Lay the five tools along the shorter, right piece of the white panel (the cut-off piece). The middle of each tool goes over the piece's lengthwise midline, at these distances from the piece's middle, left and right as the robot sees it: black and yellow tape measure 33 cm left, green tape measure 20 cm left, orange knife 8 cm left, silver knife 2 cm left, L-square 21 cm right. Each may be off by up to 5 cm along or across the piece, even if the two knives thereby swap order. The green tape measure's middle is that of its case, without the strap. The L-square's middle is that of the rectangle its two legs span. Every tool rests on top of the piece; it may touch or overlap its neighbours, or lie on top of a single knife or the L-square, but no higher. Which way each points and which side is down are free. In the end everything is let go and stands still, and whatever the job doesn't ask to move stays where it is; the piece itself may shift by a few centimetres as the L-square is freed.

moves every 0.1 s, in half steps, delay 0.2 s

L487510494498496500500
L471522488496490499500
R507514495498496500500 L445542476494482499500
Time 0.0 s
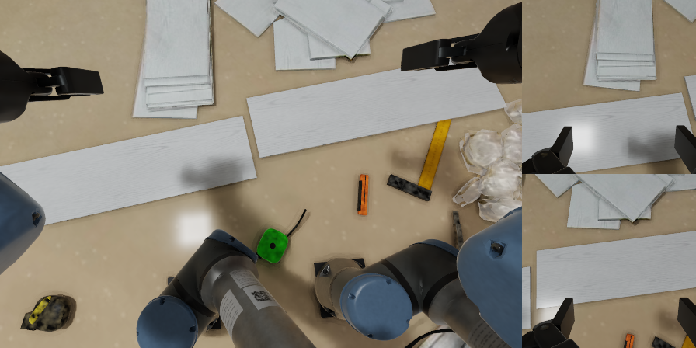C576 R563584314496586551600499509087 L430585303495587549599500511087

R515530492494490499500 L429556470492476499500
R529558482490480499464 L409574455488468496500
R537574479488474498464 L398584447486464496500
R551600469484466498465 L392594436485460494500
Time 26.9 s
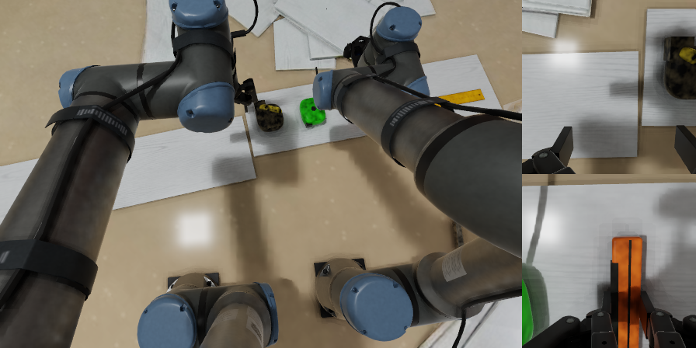C576 R569686352500600500598500519031 L479649325501600500598499521087

R500480500
R500460502
R507440491500500500492
R513436480500500500492
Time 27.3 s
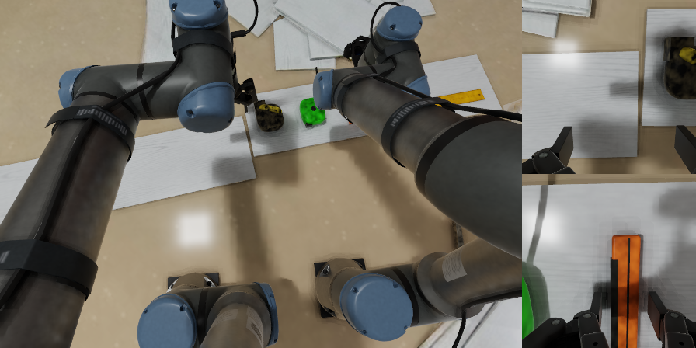C576 R569683352500600500598500519042 L479649325501600500598499521087

R535444448500502500492
R549460426
R571480395500506500500
R579490382500508500500
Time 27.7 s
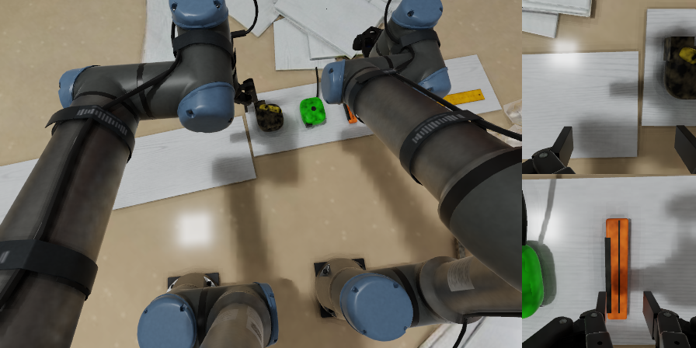C576 R574673344500600500598500518034 L479649325501600500598499521087

R587498369500510500500
R587500371502510500500
R587502371502510500500
R587500371500510500500
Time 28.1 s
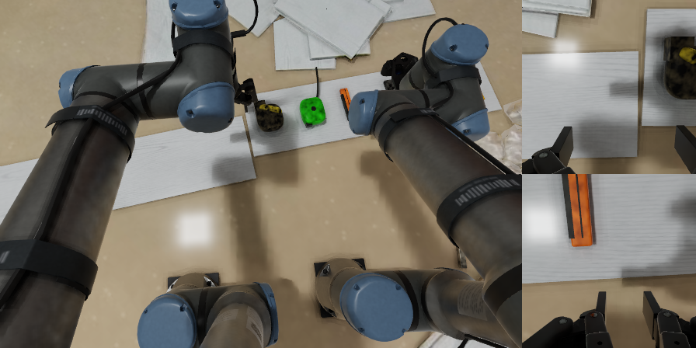C576 R588672322500600500599500513034 L479649325501600500598499521087

R587500369500508500500
R587500369500508500500
R587502369500508500500
R587500371500510500500
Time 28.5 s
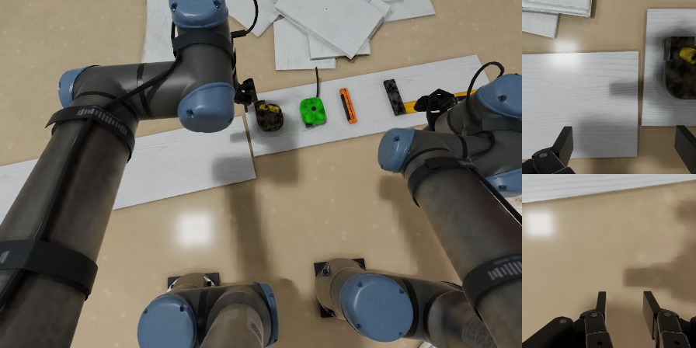C576 R604672299500600500600500508034 L479649325501600500598499521087

R587502369500510500500
R587502369500510500500
R585502370500508500500
R582502374500508500500
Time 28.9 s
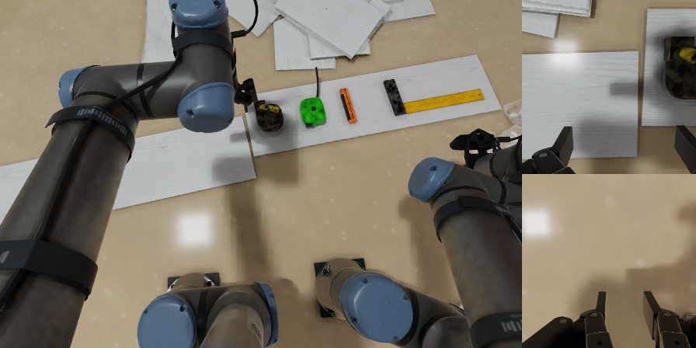C576 R620673275500600500600500502034 L479649325501600500598499521087

R570502391500508500500
R559502407500508500500
R543500437
R533500454
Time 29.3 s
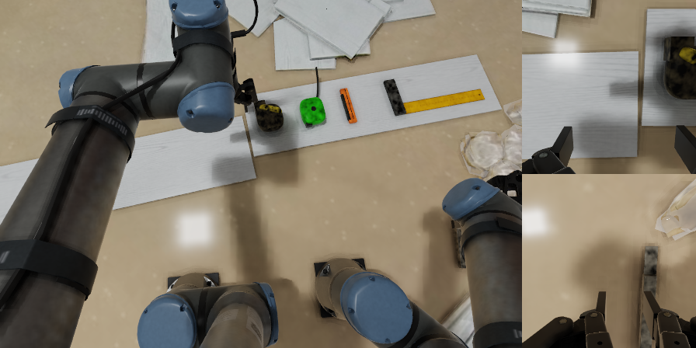C576 R633673255500600500600500496034 L479649325501600500598499521087

R515500480
R507500491
hold
hold
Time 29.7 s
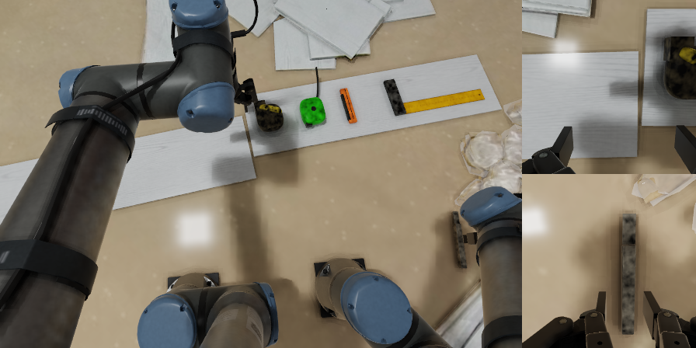C576 R637673249500600500600500496034 L479649325501600500598499521087

R504514501
R508530501
R510554501
R510568501
R506562501
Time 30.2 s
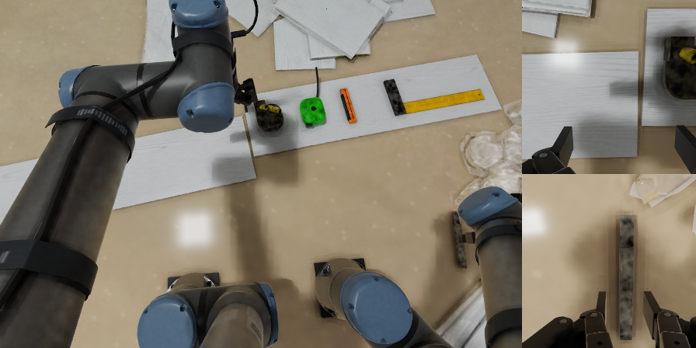C576 R638677250500600501600500496034 L479649325501600500598499521087

R504548499
R500530498
R500526498
R498514500
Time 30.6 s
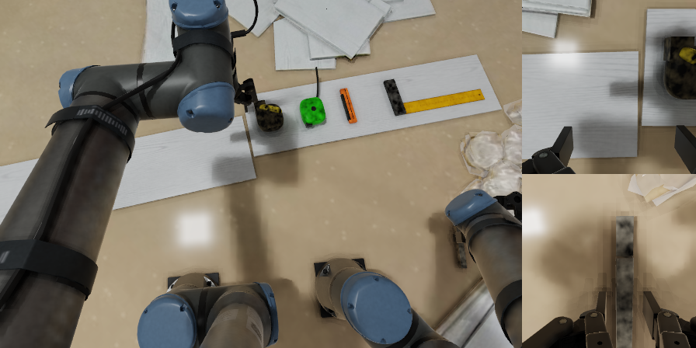C576 R640687250500600500600500496034 L479649325501600500598499521087

R500508500
R498500500498500500466
R500500498498500500466
R498498498498500500467
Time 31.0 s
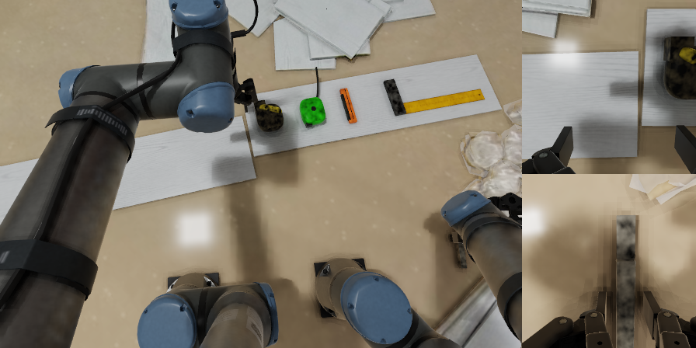C576 R639689250500600500600500496033 L479649325501600500598499521087

R500498498500500500481
R500484500500500500485
R500472500500500500485
R500452500500500500485
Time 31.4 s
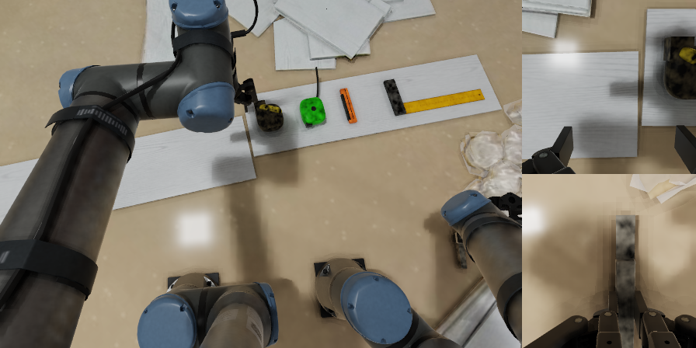C576 R639688250500600500600500496016 L479649325501600500598499521087

R500442500
R500448500
R500460502
R500482500
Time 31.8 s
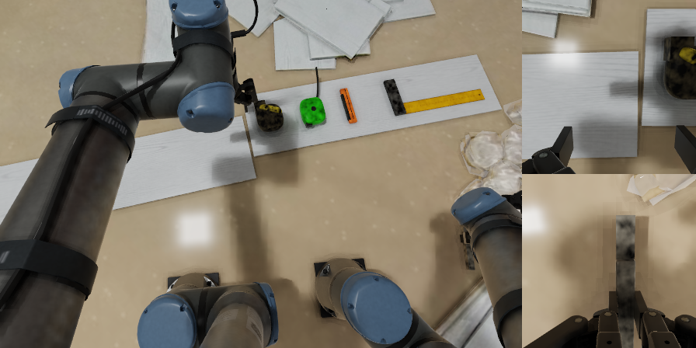C576 R639679250500600500600500496016 L479649325501600500598499521087

R500490502
hold
hold
hold
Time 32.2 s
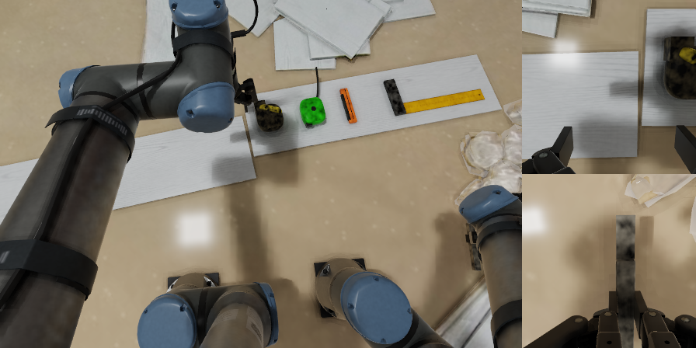C576 R639677250500600500600500496016 L479649325501600500598499521087

hold
R492500515
R484500530
R467500560500496500490
R457500579500494500490
R443500607500490500490
R435502620500490500490
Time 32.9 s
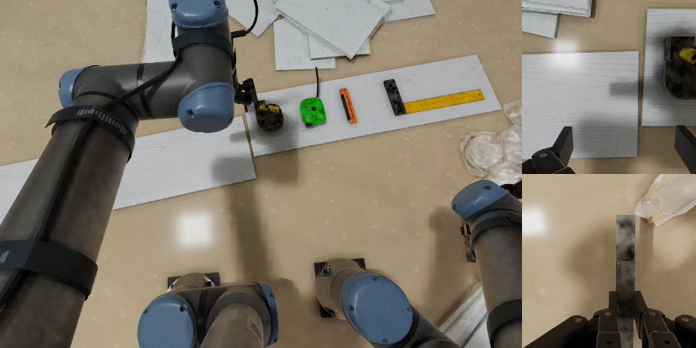C576 R635676259500600500600500498016 L479649325501600500598499521087

R429502633500490500490
R429500635500490500490
R428500637500490500490
R428500637500490500490
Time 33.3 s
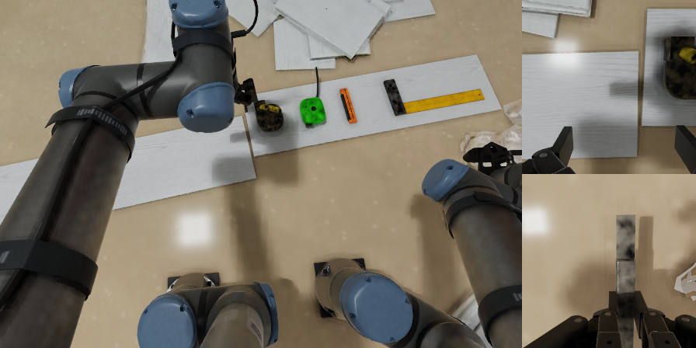C576 R622677282500600500600500504016 L479649325501600500598499521087

R428502637500492500490
R429500635500490500490
R427500635500490500490
R427500635500490500490
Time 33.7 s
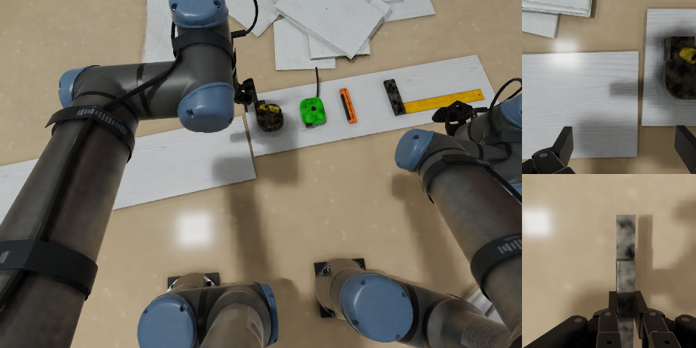C576 R610677306500600500600500509016 L479649325501600500598499521087

R427502635500490500490
R429502635500490500490
R429502631500492500490
R431504630500492500490
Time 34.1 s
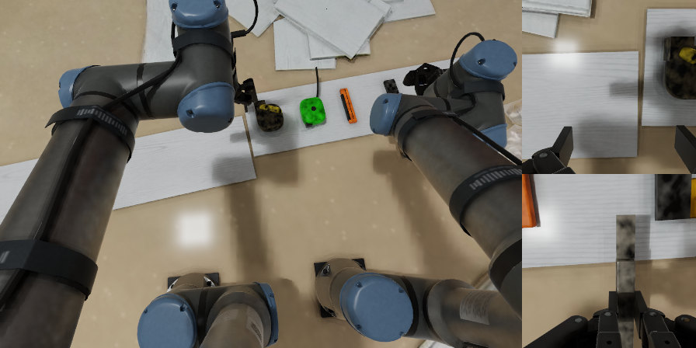C576 R596676331500600500599500516016 L479649325501600500598499521087

R443514607
R451522590
R470536552
R483544532
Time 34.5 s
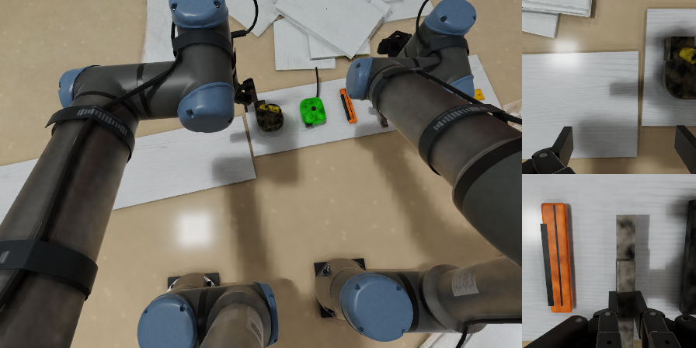C576 R586678351500600500598500520016 L479649325501600500598499521087

R497540508
R498532502
R498516500
R500512500
